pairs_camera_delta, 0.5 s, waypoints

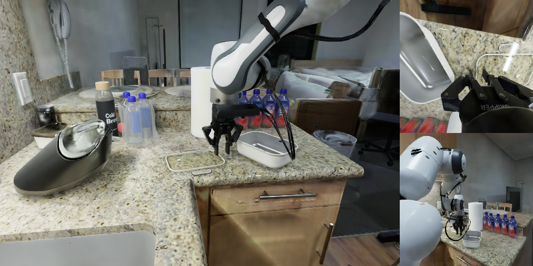R 75 61 762, -1 94 34, -96 9 -27, 36. Camera 360, 1 -93 -36

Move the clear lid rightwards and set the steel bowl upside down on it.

position x=-5 y=+22 z=+16 rotation rx=+0.9 ry=-0.6 rz=-0.2 grip=-1
